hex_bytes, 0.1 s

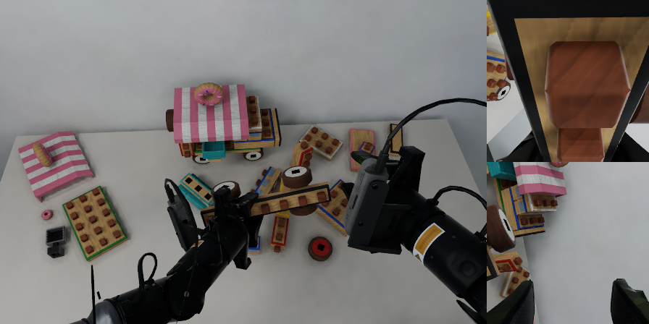R 155 432 257, -36 42 84, 15 -86 49, 45. L 17 580 279, 49 39 78, -23 -80 55, 31. Camera 800, 0 84 54, 100 0 0

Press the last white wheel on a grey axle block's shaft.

8217EB85580A8147E38A98148958457C78107CAFFF
